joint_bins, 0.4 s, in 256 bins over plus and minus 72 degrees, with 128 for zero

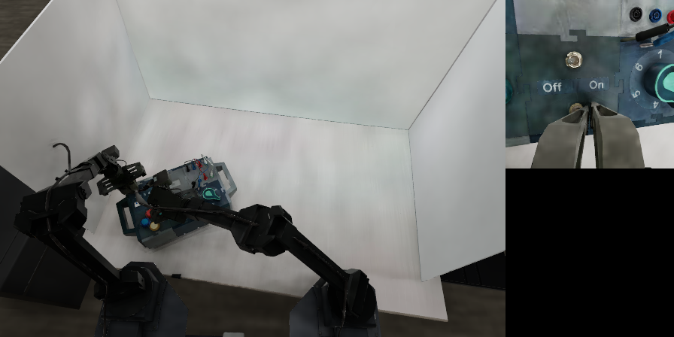R joints 67 47 -32 -16 77 44, 255 189 104, 22 -13 -97, 43 -88 22, 0. L joints 20 10 33 -14 46 2, 330 374 104, 9 -14 -99, -45 88 -16, 0. Camera -98 -33 995, 51 1 -86, 3 -100 1

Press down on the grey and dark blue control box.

118 137 109 154 124 113 0 128 128 128 128 128 128 0
